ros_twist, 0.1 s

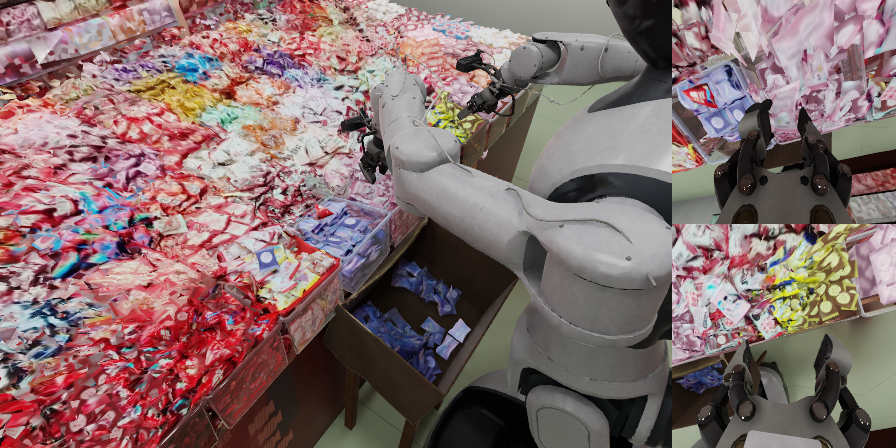R 419 -467 264, 56 -15 -82, -26 -96 0, 90. L 513 -130 205, 23 -9 -97, -34 -94 0, 32. Camera 41 650 882, 44 -58 -69, -79 -61 0

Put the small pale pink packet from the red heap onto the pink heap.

right_twist: {linear: {x: 0.000, y: 0.000, z: 0.000}, angular: {x: 0.00, y: 0.00, z: 0.00}}
right_gripper: {position: 0.090}
left_twist: {linear: {x: -0.002, y: 0.004, z: -0.032}, angular: {x: 0.00, y: 0.00, z: 0.00}}
left_gripper: {position: 0.001}
